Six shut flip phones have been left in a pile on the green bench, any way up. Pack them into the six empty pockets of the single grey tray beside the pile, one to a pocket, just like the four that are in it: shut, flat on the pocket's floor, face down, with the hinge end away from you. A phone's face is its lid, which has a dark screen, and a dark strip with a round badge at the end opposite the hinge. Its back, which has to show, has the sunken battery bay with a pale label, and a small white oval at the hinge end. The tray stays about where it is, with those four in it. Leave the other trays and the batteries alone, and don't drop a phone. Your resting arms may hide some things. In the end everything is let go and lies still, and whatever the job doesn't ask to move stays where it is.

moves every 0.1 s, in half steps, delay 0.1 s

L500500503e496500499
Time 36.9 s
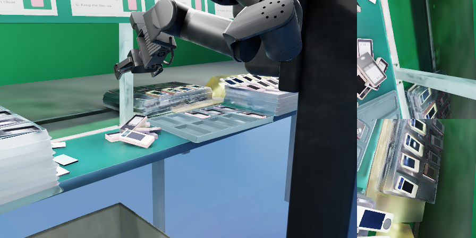C515 R568540656432558543553499585107e639534566 L464541524461558571588500548107e551506434

L502504507500504500500e487498493
L505508515499510499500e470496485
L505512521497516497500e453492480
L506514528496520499500e437488476
L508518532496524499500e427484475
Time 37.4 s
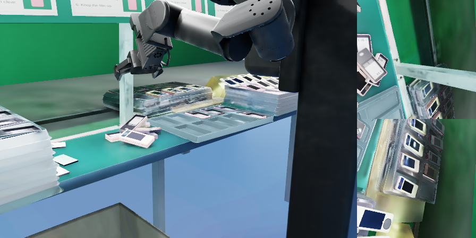C515 R568540656432558543553499585107e639534566 L464543527467559574591500541107e544504431

L511522535494526497500e413480475
L514526535493528496500e402474478
L514528535491532497500e391468484
L514534532489532497500e384462492
L513538529486532498500e377456502
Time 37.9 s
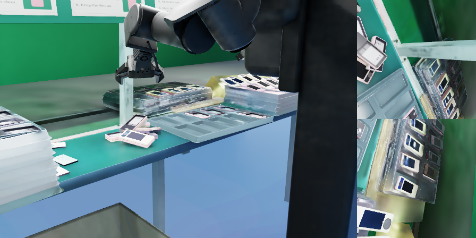C515 R568540656432558543553499585107e639534566 L468548536487564576599499517107e521498426

L513540527483534498500e374450513
L510540521482534499500e373446526
L506540517480532500500e376440537
L503540511477530501500e381436550
L497540509476528502500e387434561
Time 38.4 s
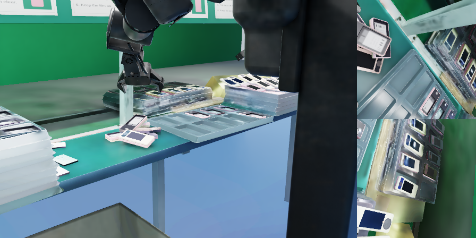C515 R568540656432558543553499585107e639534566 L470558542509575566599498489107e490484431

L489536506476528505500e397432570
L483534503478526506500e409432579
L477530503478524509500e420434584
L477530501478522509500e433438588
L475524503479520510500e444440588
